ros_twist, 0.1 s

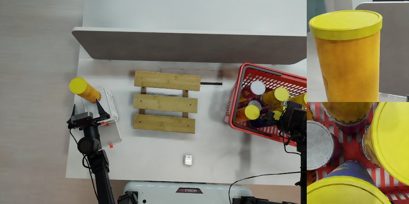R 422 -360 207, 40 -14 -91, -32 -95 1, 67. L 441 481 311, 95 30 -6, 30 -96 0, 87. Camera 315 193 1079, 19 1 -98, 4 -100 -1

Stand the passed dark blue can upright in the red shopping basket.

right_twist: {linear: {x: 0.002, y: -0.001, z: -0.023}, angular: {x: 0.00, y: 0.00, z: 0.00}}
right_gripper: {position: 0.025}
left_twist: {linear: {x: 0.051, y: 0.020, z: -0.016}, angular: {x: 0.00, y: 0.00, z: 0.00}}
left_gripper: {position: 0.088}
